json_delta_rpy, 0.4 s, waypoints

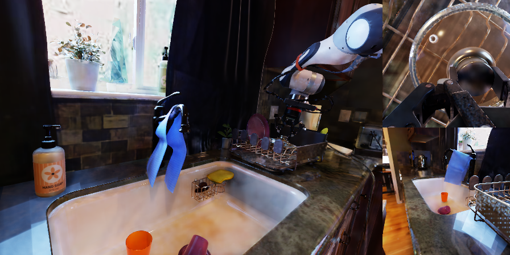R 555 -377 336, 3 32 -95, 89 42 17, 43. Camera 140 574 516, 76 -62 -18, -62 -78 8

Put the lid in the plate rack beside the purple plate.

{"arm": {"rotation": {"roll": -0.7, "pitch": -0.2, "yaw": 0.5}, "grip": 0.74}}
